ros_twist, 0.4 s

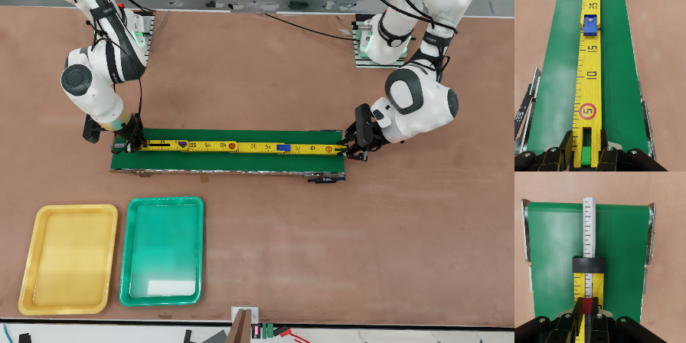R 463 -349 112, -1 6 -100, -100 -1 1, 14. L 469 302 101, -1 -55 -84, -100 1 0, 34. Camera 865 19 1036, -32 1 -95, -1 100 1

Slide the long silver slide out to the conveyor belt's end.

right_twist: {linear: {x: -0.001, y: 0.002, z: -0.017}, angular: {x: 0.04, y: -0.01, z: 0.00}}
right_gripper: {position: 0.000}
left_twist: {linear: {x: 0.001, y: 0.001, z: -0.001}, angular: {x: 0.00, y: 0.00, z: 0.00}}
left_gripper: {position: 0.000}
